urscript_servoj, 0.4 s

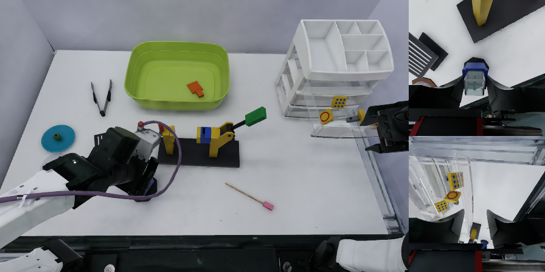R joints -24 86 81 -67 8 64, 285 -427 191, 23 -25 -94, -97 -3 -22, 60. L joints -34 70 39 -29 -1 -4, 217 165 68, 42 -24 -88, -49 -87 1, 54. Camera -3 6 704, 49 -3 -87, -1 -100 3
servoj([-0.4169, 1.4938, 1.4102, -1.1741, 0.1350, 1.1119]) # right
rq_move(88) # right
servoj([-0.5931, 1.2264, 0.6727, -0.5083, -0.0254, -0.0652]) # left
rq_move(103) # left

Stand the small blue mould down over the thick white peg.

rq_move(86) # right
servoj([-0.5985, 1.2552, 0.6466, -0.4836, -0.0268, -0.0607]) # left
rq_move(219) # left
